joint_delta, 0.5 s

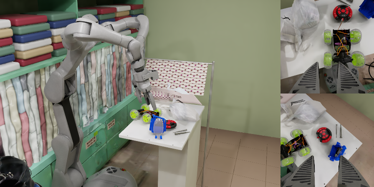R joints 76 -51 -134 -114 118 -49 -13, 493 -147 180, 23 21 -95, 68 -74 0, 79. L joints -65 55 139 -145 -142 11 58, 354 118 102, 25 -8 -96, -32 -95 0, 61. Camera 962 -1676 839, -31 89 -34, 94 33 0

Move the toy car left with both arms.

R451581526484420504568510 L500500500500500500500499
